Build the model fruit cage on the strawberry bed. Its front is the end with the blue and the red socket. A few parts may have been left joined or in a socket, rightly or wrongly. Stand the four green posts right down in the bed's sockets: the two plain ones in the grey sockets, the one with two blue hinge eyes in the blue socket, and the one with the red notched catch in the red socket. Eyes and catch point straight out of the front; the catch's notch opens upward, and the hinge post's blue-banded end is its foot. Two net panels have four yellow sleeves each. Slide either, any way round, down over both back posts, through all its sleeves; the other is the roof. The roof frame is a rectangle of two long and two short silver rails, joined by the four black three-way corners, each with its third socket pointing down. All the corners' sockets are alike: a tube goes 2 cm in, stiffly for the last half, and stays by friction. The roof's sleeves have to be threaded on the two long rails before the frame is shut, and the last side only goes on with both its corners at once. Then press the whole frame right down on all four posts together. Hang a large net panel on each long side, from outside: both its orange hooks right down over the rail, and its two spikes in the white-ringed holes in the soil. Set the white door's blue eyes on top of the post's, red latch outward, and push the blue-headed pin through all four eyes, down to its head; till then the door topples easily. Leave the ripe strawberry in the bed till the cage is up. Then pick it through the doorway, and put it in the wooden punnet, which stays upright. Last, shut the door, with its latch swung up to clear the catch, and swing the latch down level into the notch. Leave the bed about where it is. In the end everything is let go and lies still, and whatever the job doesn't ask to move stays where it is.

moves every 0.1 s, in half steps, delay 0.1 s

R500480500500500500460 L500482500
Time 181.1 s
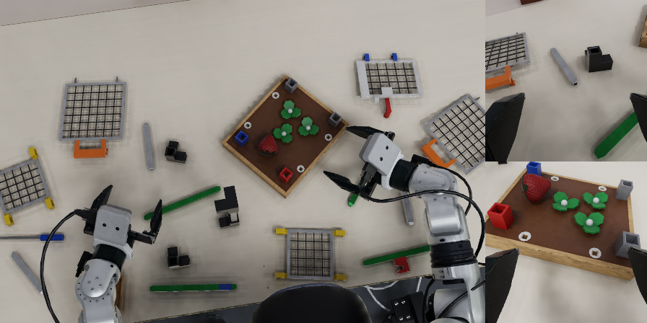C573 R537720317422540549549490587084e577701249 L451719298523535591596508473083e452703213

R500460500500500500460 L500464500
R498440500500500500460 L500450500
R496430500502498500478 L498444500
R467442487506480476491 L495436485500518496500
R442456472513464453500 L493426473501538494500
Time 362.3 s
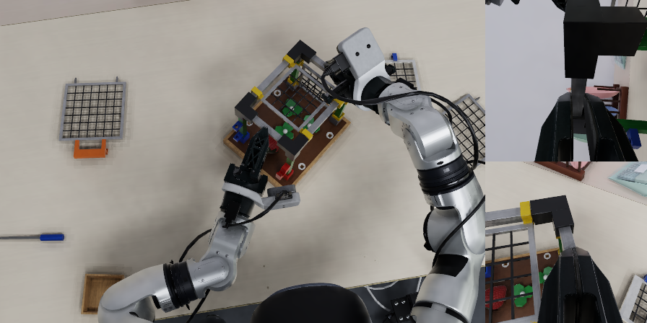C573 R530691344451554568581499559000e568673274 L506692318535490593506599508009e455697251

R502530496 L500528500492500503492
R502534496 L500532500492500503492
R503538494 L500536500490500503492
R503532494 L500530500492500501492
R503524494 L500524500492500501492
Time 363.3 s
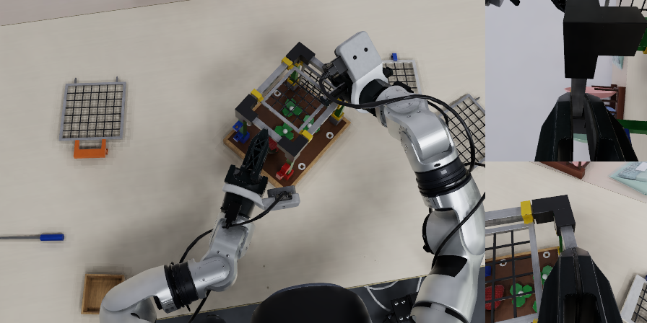C573 R529693344451554568581498559000e568674274 L506694318535490593506599508009e455698251

R504484498 L498506500498500502492
R504482498 L500504500
R504482498 L500502500500500500492
R504488500
R504494500
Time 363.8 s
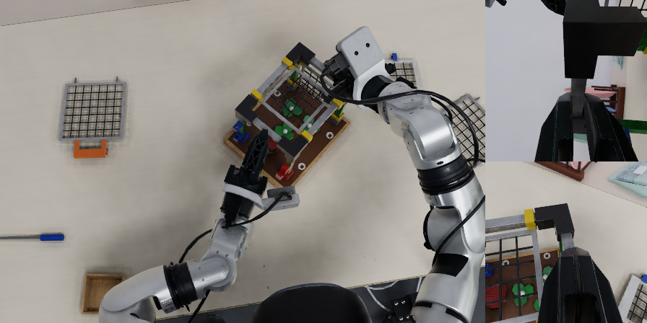C573 R530689344451555568581498559000e568672274 L506694318535491593506600508009e455698251

hold
hold
hold
R516484500498502504500 L498500500500500502540
R530468499495504506500 L498500498500500502540
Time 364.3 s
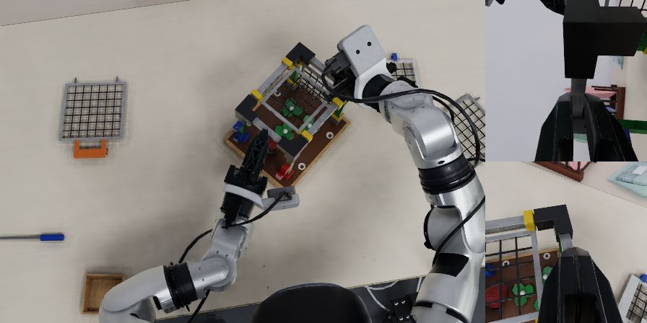C573 R530688344451555568581499559000e569671273 L506694318535490593506599508018e455698251

R573492491489504507500 L498502496500500502540
R606524484483504508500 L501500494500500502540
R623556470481504506500 L494504477500500502531
R620572459482502502500 L488506461498500502516
R614578445484500498500 L473498449491504491500
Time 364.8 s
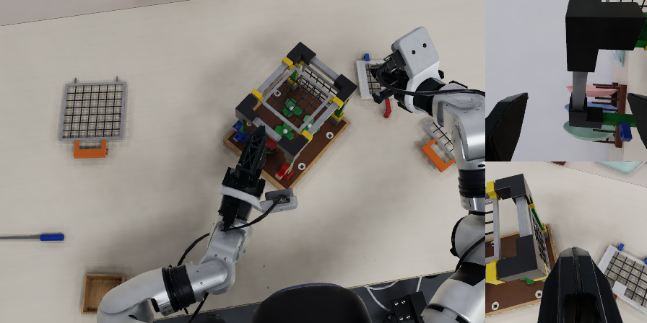C573 R550692340451559565583508555000e577669268 L504694316534490593505600508080e453697248

R608576438488498497500 L463484446484506482500
R599580429488494495500 L431468445460512458500
R589574426490490495500 L407456447440518438500
R584574424491490493500 L395454444429522425500
R584578424489492491500 L405446443430524417500
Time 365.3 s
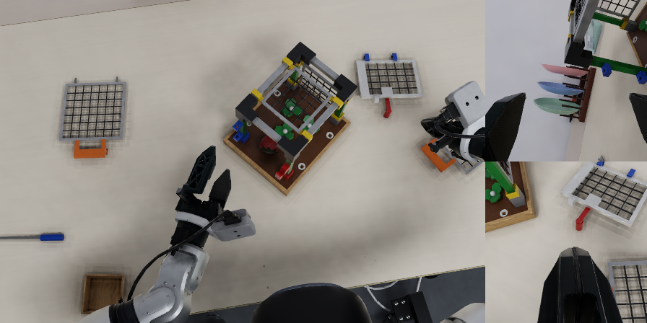C573 R576713322453569554582512556000e588674256 L483694303536515592532591473082e439688230

R564568438491492493500 L402444449434522413500
R551556455495494493500 L394438456440518414500
R533534473496498496500 L383450459442516418500
R518520484 L378468456439516422500
R509510491 L395490462446512435500
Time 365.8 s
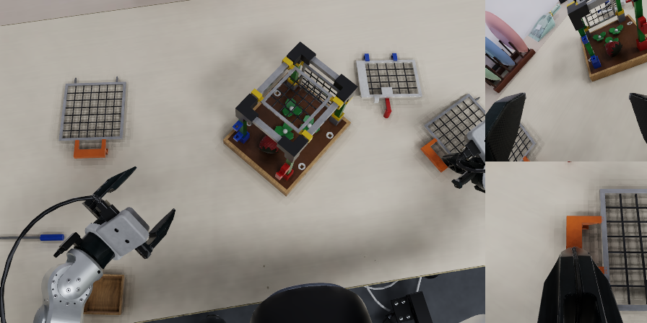C573 R585722314452572550580512559000e590677251 L458690291562532572565530431082e434676212

R507510491 L417504468455508445500
R507510491 L454504480475504467500
R509508493 L479506488488500483500
R506504497 L497500494497502494500
R506502499 L500496498
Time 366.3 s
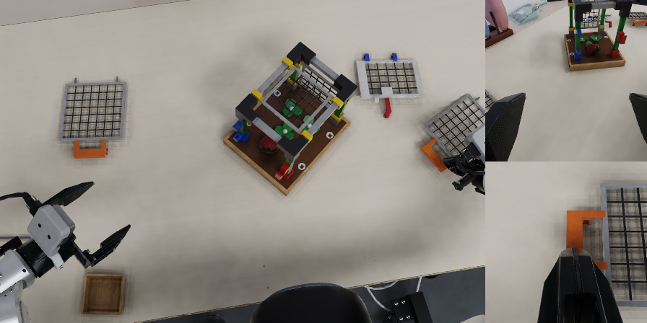C573 R585723313453573549580512559000e590677251 L448691288570530564567502426082e433674214

L500496498
L500494498
L500496500
hold
hold
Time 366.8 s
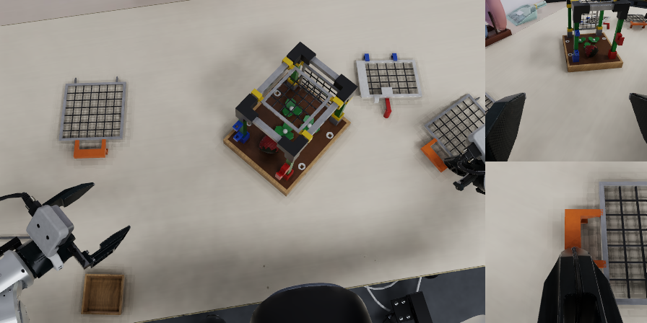C573 R586724313453573549580512558000e590677251 L448691287571529564567501426082e433674214

hold
hold
R500500500500500500522
R498500500500500500522
R498500500500500500515
hold
